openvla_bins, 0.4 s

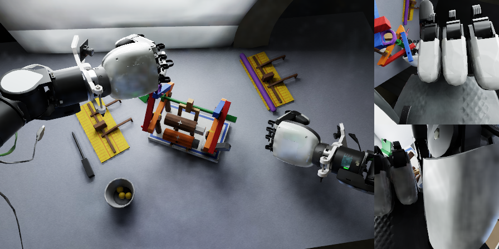R 261 18 770, 15 -10 98, 95 28 -12, 25, tips 22 99 80, 27 51 86, 23 74 8, 40 72 -2, 58 70 -13. L -105 -132 642, 9 -5 99, 97 -22 -9, 90, tips 30 -133 70, 34 -18 82, 15 -76 6, 30 -74 -6, 46 -72 -18. Camera 744, 0 -40 -92

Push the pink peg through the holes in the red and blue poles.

129 130 140 128 128 128 72 128 128 128 128 128 128 128 128 128 128 128 128 128 128 128 128 128 128 128 128 128 250 128 128 128 128 128 128 128 128 128 128 128 128 128 128 128
